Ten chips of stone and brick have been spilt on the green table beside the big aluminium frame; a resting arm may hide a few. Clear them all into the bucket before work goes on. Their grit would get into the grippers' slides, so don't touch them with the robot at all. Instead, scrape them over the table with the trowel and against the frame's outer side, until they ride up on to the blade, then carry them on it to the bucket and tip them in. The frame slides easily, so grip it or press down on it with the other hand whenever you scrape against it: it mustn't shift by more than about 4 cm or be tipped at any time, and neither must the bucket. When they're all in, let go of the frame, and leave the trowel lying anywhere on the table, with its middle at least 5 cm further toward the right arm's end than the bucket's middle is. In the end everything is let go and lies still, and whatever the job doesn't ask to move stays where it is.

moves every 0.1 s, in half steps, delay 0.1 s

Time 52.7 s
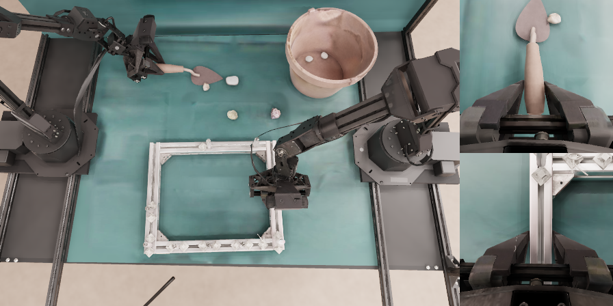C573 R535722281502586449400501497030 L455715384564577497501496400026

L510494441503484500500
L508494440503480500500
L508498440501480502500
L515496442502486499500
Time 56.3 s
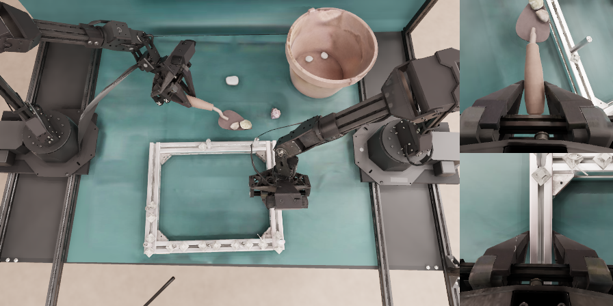C573 R535722281502586449400501497030 L479707352559570460471472409026

L509480516503498495490
L507484515503498495490
L504490507
L504490505
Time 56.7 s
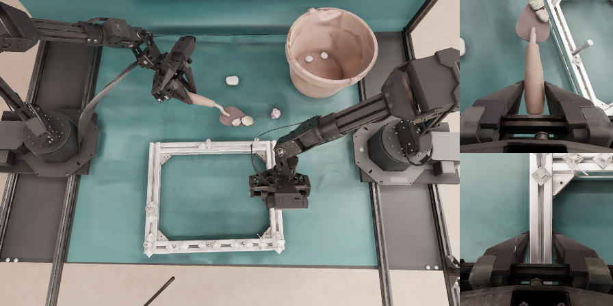C573 R535722281502586449400501497030 L479705354561569461471474408026

L503496500
hold
hold
hold
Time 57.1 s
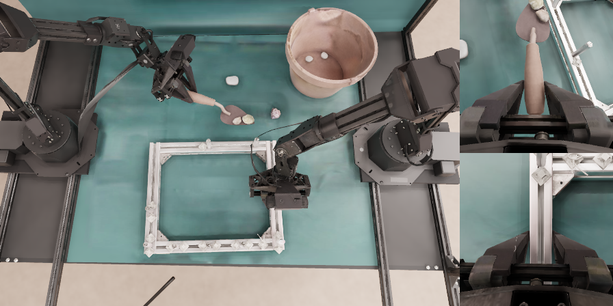C573 R535722281502586449400501497030 L480704354561569461471474408026

hold
L504488505501498502490
L508474506502496499490
L520440514503496497490
L528416520505496496490
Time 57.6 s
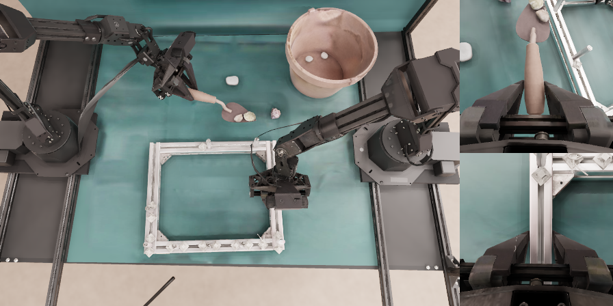C573 R535722281502586449400501497030 L481701355562569463472475407026

L543390534506494495490
L552378542508494493490
L566376551510494494490
L573382556512494495490
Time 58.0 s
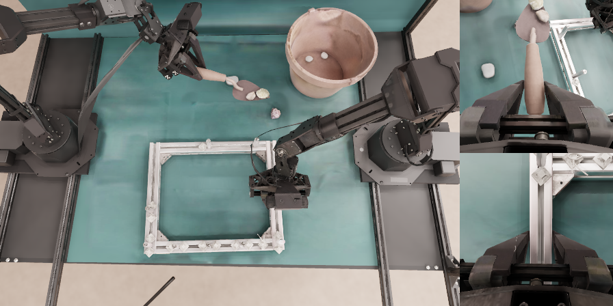C573 R535722281502586449400501497030 L489682363566568468477478405026

L585406558514496498490
L593434562520496501490
L603458567524496503490
L609472570528496502490
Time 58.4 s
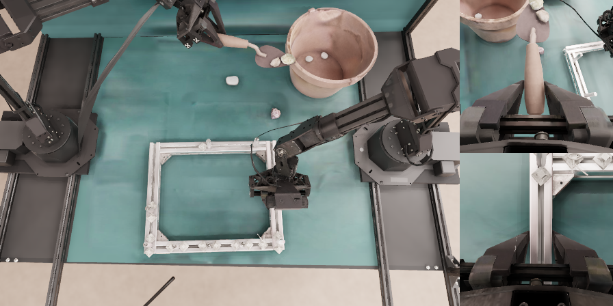C573 R535722281502586449400501497030 L505665376568570479480489403026

L608480573531498502490
L607480571534498502490
L594484559535504501490
L582490548540510500490
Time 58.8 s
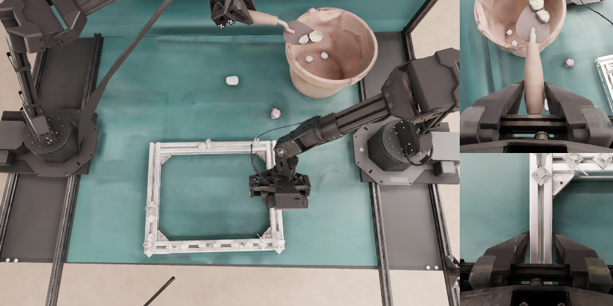C573 R535722281502586449400501497030 L520662388567574491481505402026

L563498536543516497490
L549504523547522496490
L543506519550526496490
L543506516550528496490
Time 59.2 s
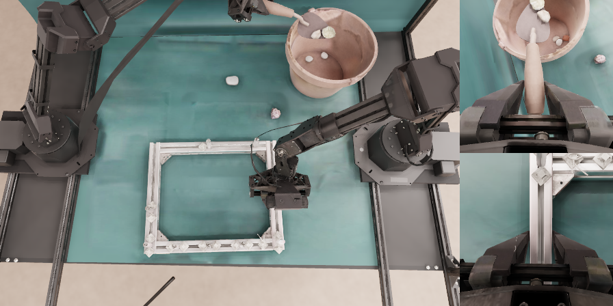C573 R535722281502586449400501497030 L529663395566575502470529409026

L540508516549526495490
L540506516549526495490
L536506511544522493490
L531506508540520494490
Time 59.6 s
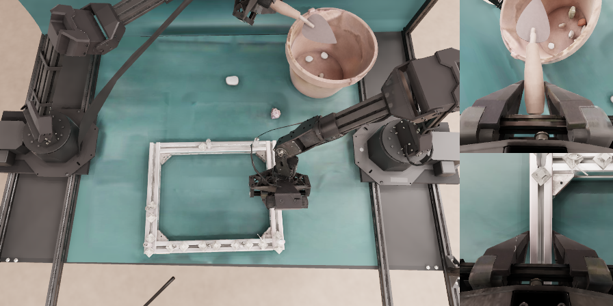C573 R535722281502586449400501497030 L535666399568573512455554429026

L520502501529512494490
L508504493517508496490
L485484486500500497490
L467456481486494496490
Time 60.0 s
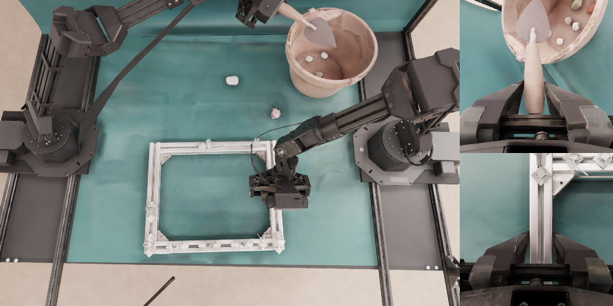C573 R535722281502586449400501497030 L537671400569571516449563441026

L445428476470488497490
L425420481460482497490
L402444485462478499490
L386466485466478500490
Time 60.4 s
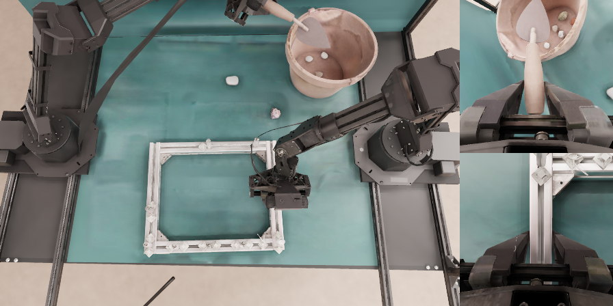C573 R535722281502586449400501497030 L526662396567574506454548426026

L378488482470478499490
L374502477470478499490
L376522483472478501490
L380536487473476500490
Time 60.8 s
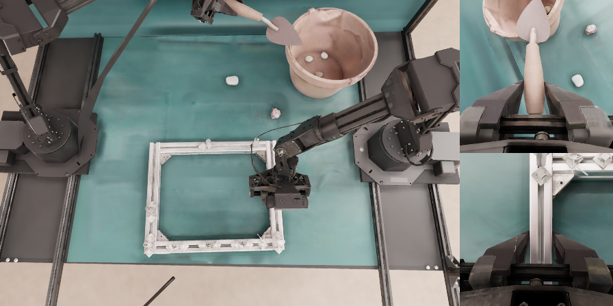C573 R535722281502586449400501497030 L507663392566575501461535414026

L395572501473474502490
L406594510473472502490
L416622520471470504490
L422634526470466505490
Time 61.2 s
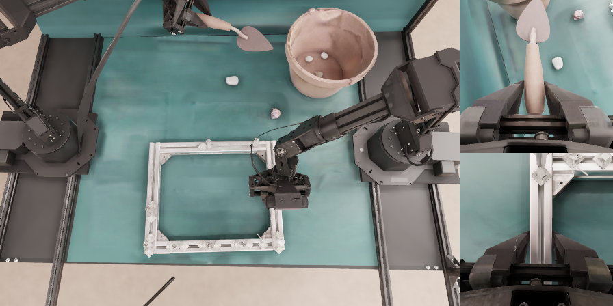C573 R535722281502586449400501497030 L487678393565576497476517404026

L430638523473468505490
L438642520474472507490
L453632509480480507490
L466618503484486506490
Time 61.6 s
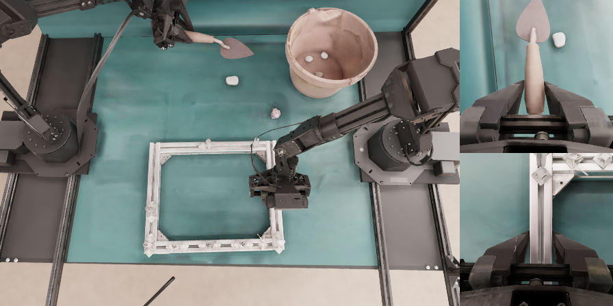C573 R535722281502586449400501497030 L476699398564577497491504400026

L483590493491492505490
L491574487492494507490
L494554487494498505490
L495540485495500504490
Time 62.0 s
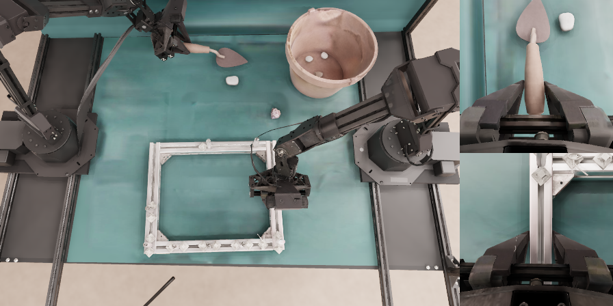C573 R535722281502586449400501497030 L475709398563578498494502400026

L495528485
L497524484497500505490
L495522485497500505490
L495522485495500504490
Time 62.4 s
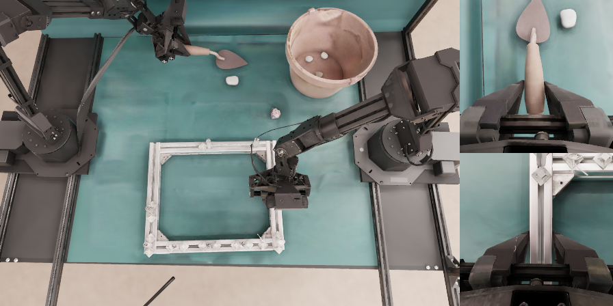C573 R535722281502586449400501497030 L475711398563578498495502400026

L496520483495500504490
L495520485495500504490
L498514489
L501508492
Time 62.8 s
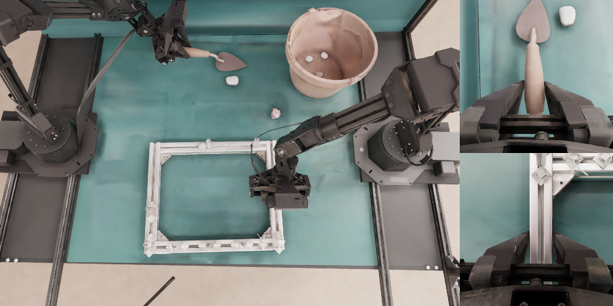C573 R535722281502586449400501497030 L474713397562578497495501400026

L497506497
hold
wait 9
L502502496498500501508
L506502492
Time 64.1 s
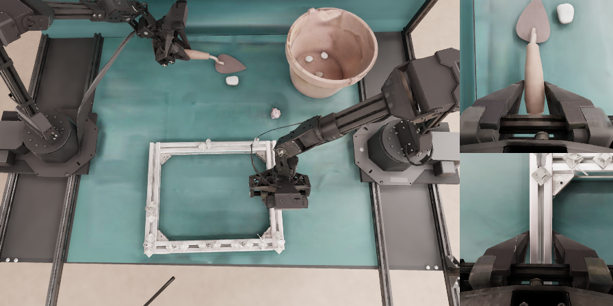C573 R535722281502586449400501497030 L474714396562579497495500400026

L510502481
L513502470500500503500
L516500454500502503500
L517496446501506502500
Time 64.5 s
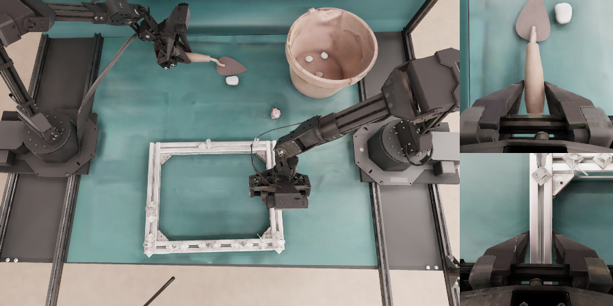C573 R535722281502586449400501497030 L475715393560580496497498400026

L520494438503510500500
L522490433503512497500
L523490432503512497500
L523488432503512497500
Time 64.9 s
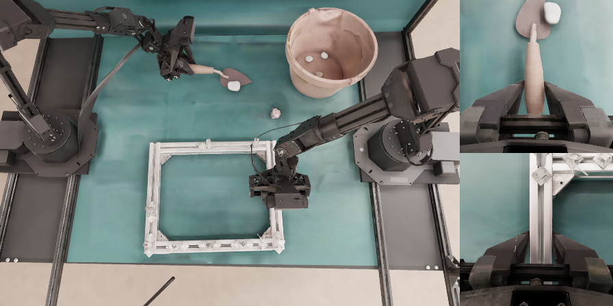C573 R535722281502586449400501497030 L478716382559580493492498400026

L522490431503514497500
L522490431503514497500
L522490431503514497500
L523492432503514497500
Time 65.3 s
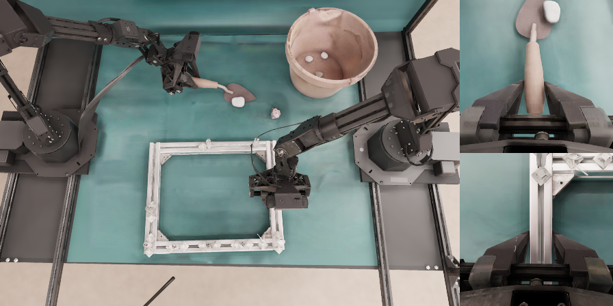C573 R535722281502586449400501497030 L481716372559580490485498401026

L522492431502514499500
L522490431502514499500
L523490432502514499500
L523492432503514497500
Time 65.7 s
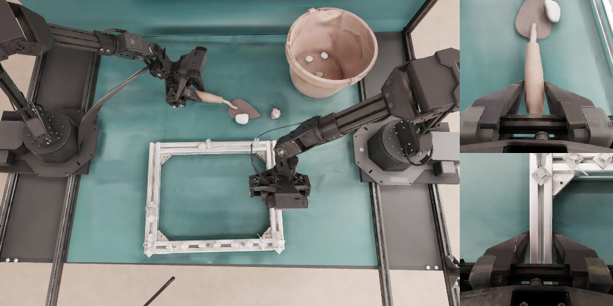C573 R535722281502586449400501497030 L485716360558580485478498402027

L519492436503512497500
L517492443500510497500
L512492455500508497500
L508490464503506497500
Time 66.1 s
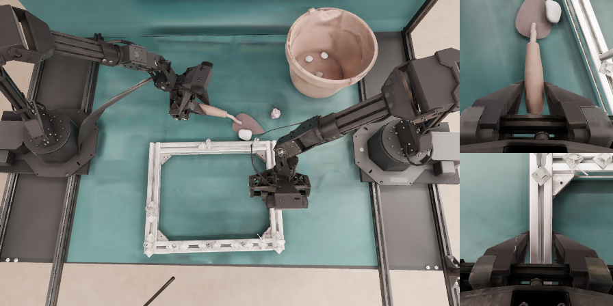C573 R535722281502586449400501497030 L488716350557580482472498404027

L507492468
L504492468
L504494465502504499490
L503496463502506499490
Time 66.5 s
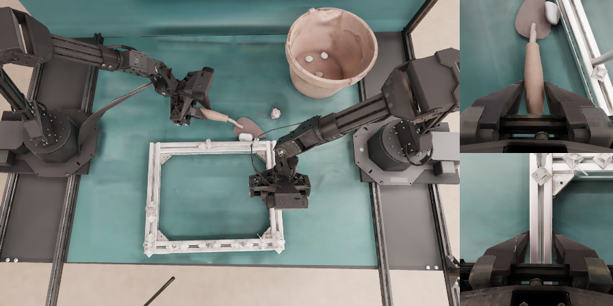C573 R535722281502586449400501497030 L489716347557580484473499404027

L504494468499508498490
L502496472496508498490
L503496482487510498490
L502498493480510499490
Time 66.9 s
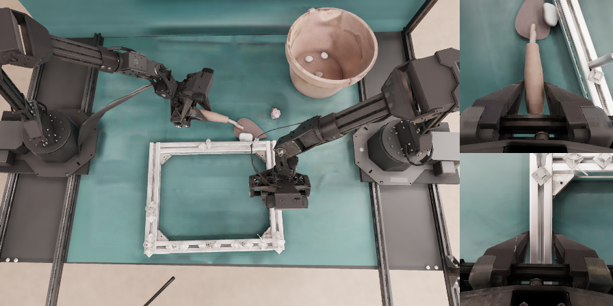C573 R535722281502586449400501497030 L489716345558580482473498404027

L502486517473504497490
L505472533470502497490
L509448547475500495490
L510432555482500494490
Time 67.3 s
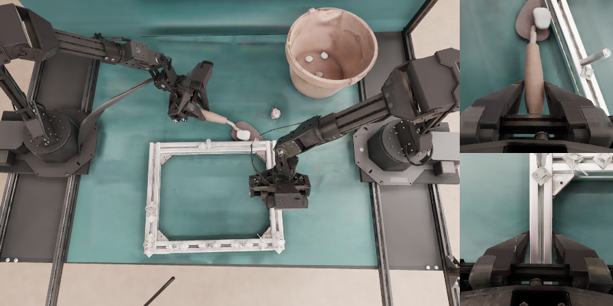C573 R535722281502586449400501497030 L488714347557576468471482406026

L509436547490500495490
L507446539
L508458522
L509468516503502495490
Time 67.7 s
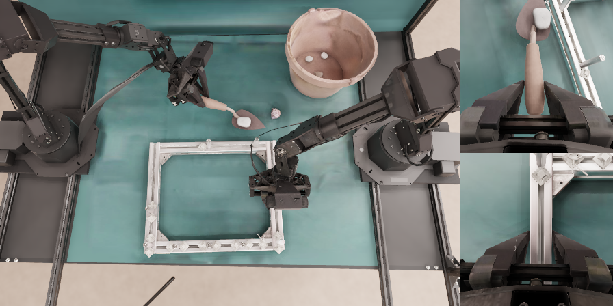C573 R535722281502586449400501497030 L488708353556573462472474408026

L510474512505500493490
L510478512503500495490
L509476511505500493490
L509478511503500495490
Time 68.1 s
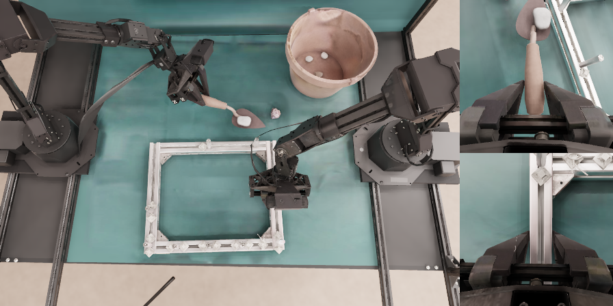C573 R535722281502586449400501497030 L488707353556574462471474408026

L508480509503500495490
L505488506
L503492503
L501496502
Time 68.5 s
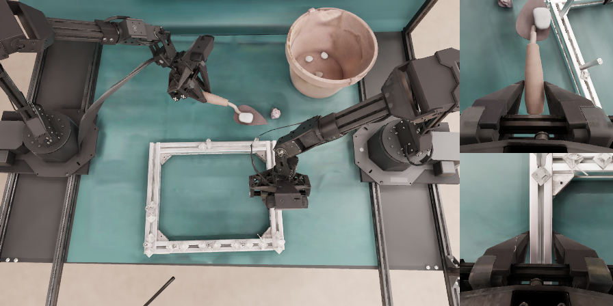C573 R535722281502586449400501497030 L489704355558573463471476407026

hold
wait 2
L500488503500498500490
L504472505500496500490
L511440509503492500490
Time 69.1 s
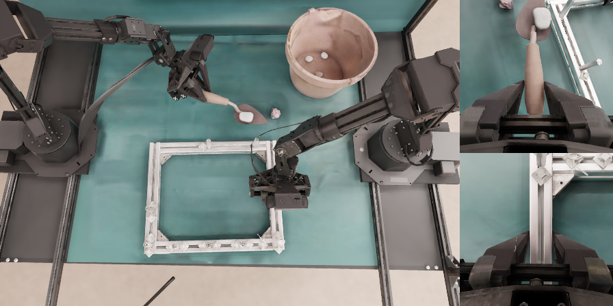C573 R535722281502586449400501497030 L489703355558573463471476407026

L515414514503490500490
L524386522507488499490
L532370528509486498490
L544374539511486498490
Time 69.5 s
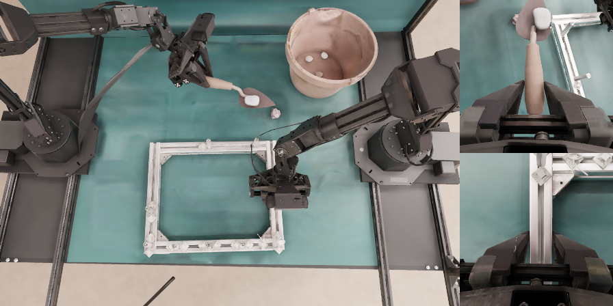C573 R535722281502586449400501497030 L492687359561573470480477405026

L555382545514488498490
L571412555518490500490
L585442564524492503490
L597470572527492506490
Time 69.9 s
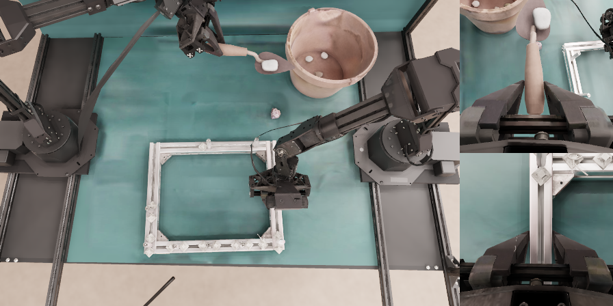C573 R535722281502586449400501497030 L502666370564575482488487402026

L605480575529494506490
L604486574531496505490
L600488572532500504490
L581492560535508501490
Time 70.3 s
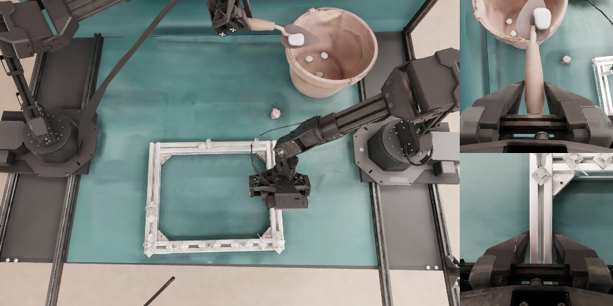C573 R535722281502586449400501497030 L520661386562579500492506401026

L568500547537516500490
L550506536538528498490
L542512527540534497490
L538512523540536494490
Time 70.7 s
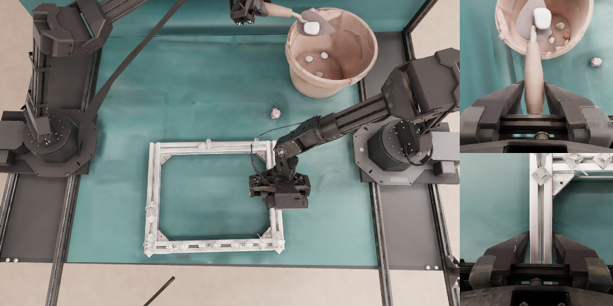C573 R535722281502586449400501497030 L529662394562578508477528407026

L535512525539536493490
L535514525537536494490
L535510528537534494490
L530510532537532494490
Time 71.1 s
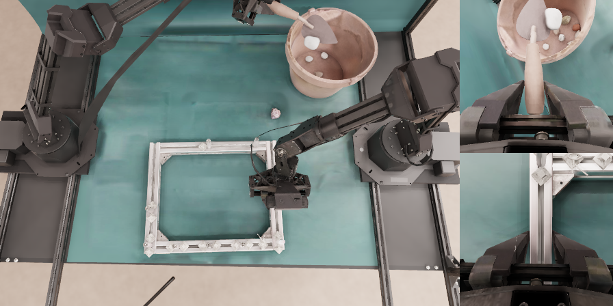C573 R535722281502586449400501497030 L534664397566574510456549425026

L529512530536532493490
L524512524532524491490
L519510518527518492490
L505508506516506494490
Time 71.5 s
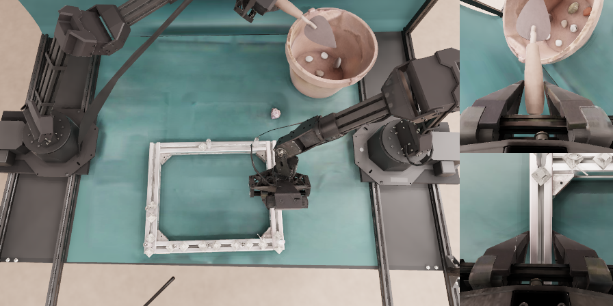C573 R535722281502586449400501497030 L537666401570570513446563444026

L493502495505498496490
L474478483489486499490
L461444473480478499490
L444438463470476502490
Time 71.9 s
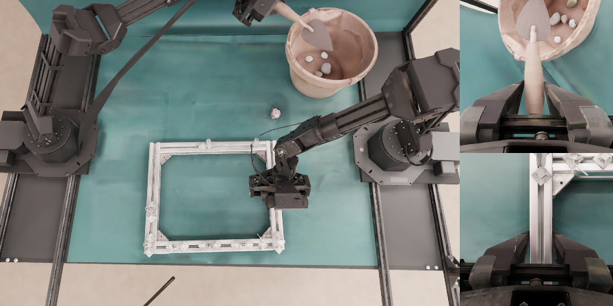C573 R535722281502586449400501497030 L534667401569571514449561440026

L435440456467478505490
L419462446464486507490
L408482442465496509490
L398504438468506509490
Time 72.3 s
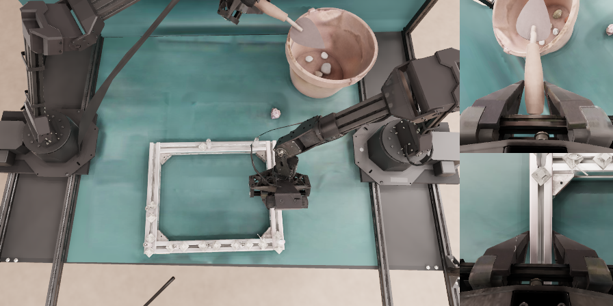C573 R535722281502586449400501497030 L524661393565576506452547426026

L394516436468510509490
L413538446468510509490
L435556453468508512490
L472586471466504516490
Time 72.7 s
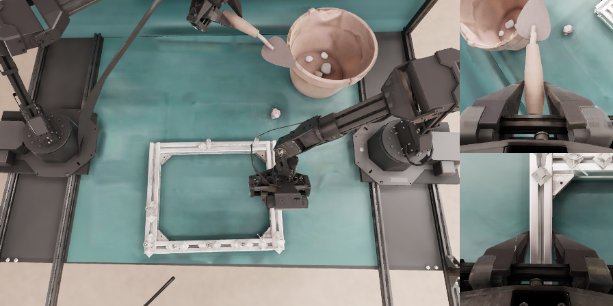C573 R535722281502586449400501497030 L507665383560579488445529422026

L498604486469500519490
L526626496470498521490
L542636503473496521490
L562622507479496513490
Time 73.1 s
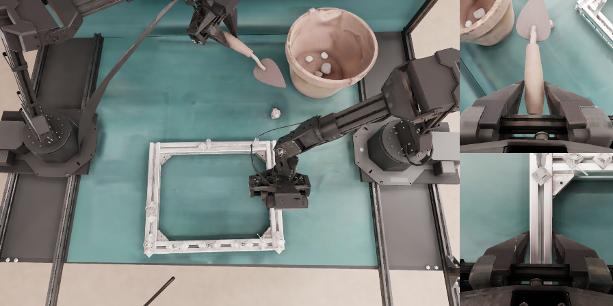C573 R535722281502586449400501497030 L507685382550582472442508419026

L575612504488498508490
L568596496494500502490
L562586489
L542568487498500501490
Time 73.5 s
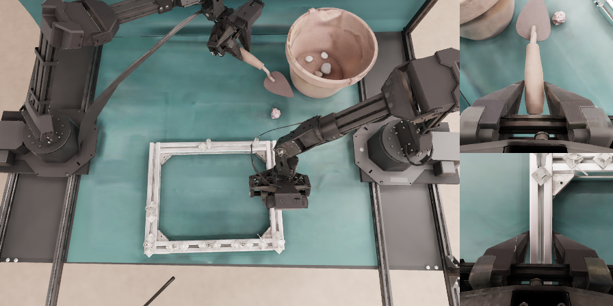C573 R535722281502586449400501497030 L516701384548582469444502417026

L525556489
L515538490501500502490
L511526491
L508516488
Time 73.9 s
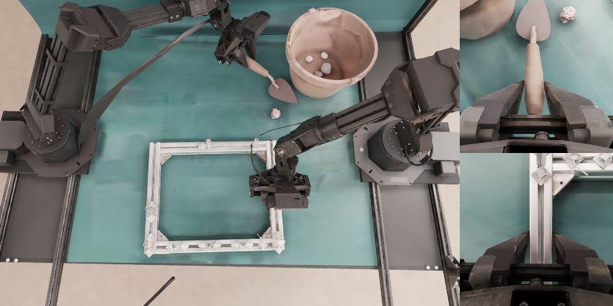C573 R535722281502586449400501497030 L520709384548582470444502417026

L507512486
L505512488
L504512486
L505510488
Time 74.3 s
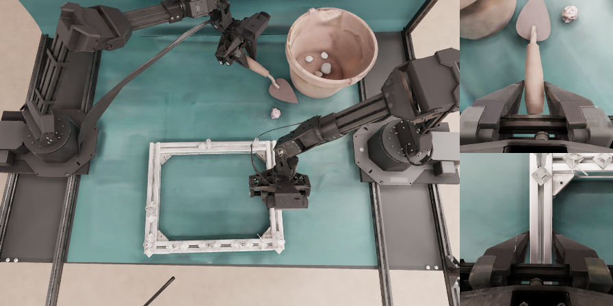C573 R535722281502586449400501497030 L520709384548582470444502417026

L504510489
L501508492
hold
hold
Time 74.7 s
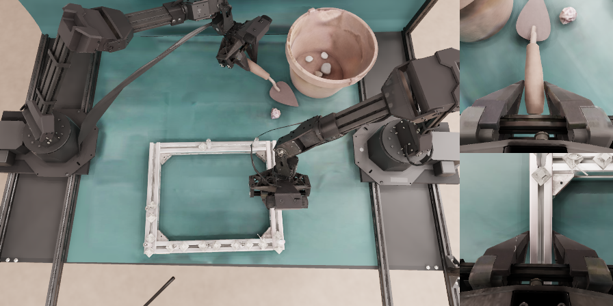C573 R535722281502586449400501497030 L521710383548582469444502418026

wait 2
L497506497500500503490
L499510493498502504490
L501514492497502505507
L501514489
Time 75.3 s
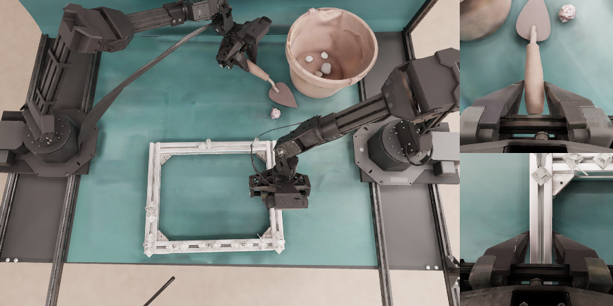C573 R535722281502586449400501497030 L520712382546583469443501418026

L506502492496500498500
L506498495493500492500
L506498495491500487500
L502498496486498483500
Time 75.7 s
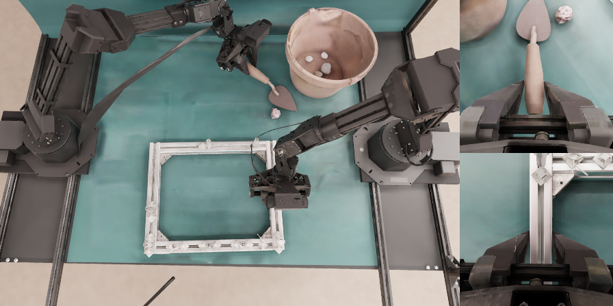C573 R535722281502586449400501497030 L521713381547581466442499419027

L498498494487496485500
L492494494490496488500
L489490481496500493500
L487482469499506496500
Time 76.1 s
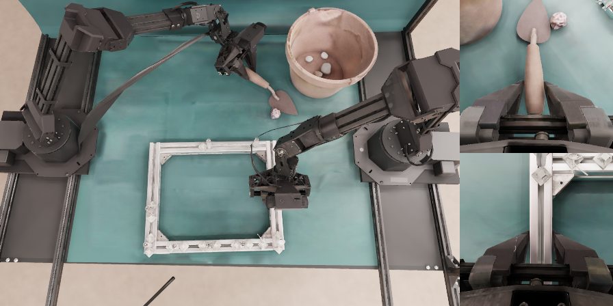C573 R535722281502586449400501497030 L521715378552576461442497418027

L479484460500514497500
L474486451500522497500
L466486445500514497500
L462488441500500497500
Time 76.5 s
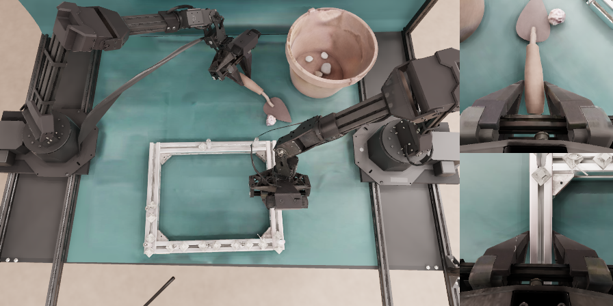C573 R535722281502586449400501497030 L516716372550575457437497423027

L460488442502490499500
L460490442502484499500
L457492445502478499500
L458494446502476499500
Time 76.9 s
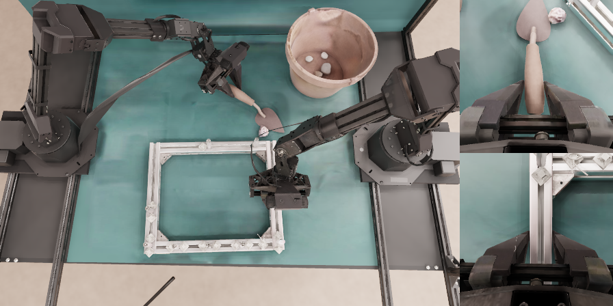C573 R535722281502586449400501497030 L509716363552575461442497418027

L462496451500476500500
L465496454501478502500
L473496463501480502500
L477496467500484500500
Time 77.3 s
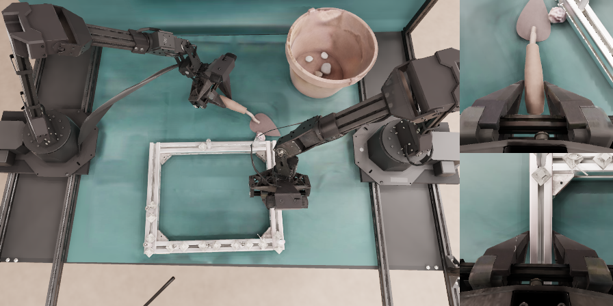C573 R535722281502586449400501497030 L503716356558576470455498411027

L481498472500486500500
L482500470500488500500
L484500469501490502500
L482502468501490502500
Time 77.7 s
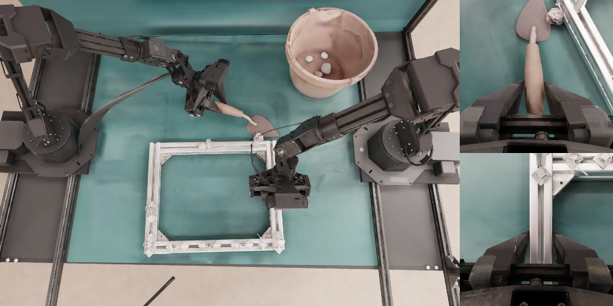C573 R535722281502586449400501497030 L500716352560576476464499407027

L485502468498492501500
L487500466498494501500
L491500465
L494502466
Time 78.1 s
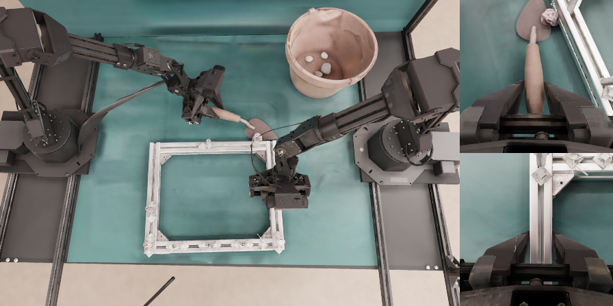C573 R535722281502586449400501497030 L498716347561576479469499405027

L497502466500500500490
L496502471
L497502481498502501490
L497504484496504501490
